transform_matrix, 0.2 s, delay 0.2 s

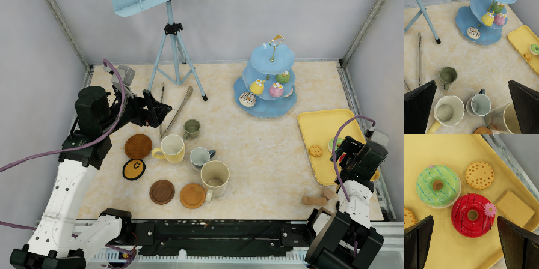R 243 -463 71, 71 -44 -54, -54 -84 -3, 76. L 290 165 325, 75 -62 -25, -52 -77 37, 89. Camera -160 12 950, 49 4 -87, 1 -100 -4
right matrix: 0.443 -0.543 0.714 0.243 -0.313 -0.840 -0.444 -0.463 0.840 -0.027 -0.542 0.071; gripper: 0.076
left matrix: 0.417 -0.518 0.747 0.290 0.145 -0.773 -0.617 0.165 0.897 0.366 -0.248 0.325; gripper: 0.089

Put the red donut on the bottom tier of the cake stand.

right matrix: 0.421 -0.577 0.700 0.243 -0.301 -0.816 -0.493 -0.473 0.856 -0.003 -0.517 0.077; gripper: 0.077
left matrix: 0.417 -0.518 0.747 0.290 0.145 -0.773 -0.617 0.165 0.897 0.365 -0.247 0.325
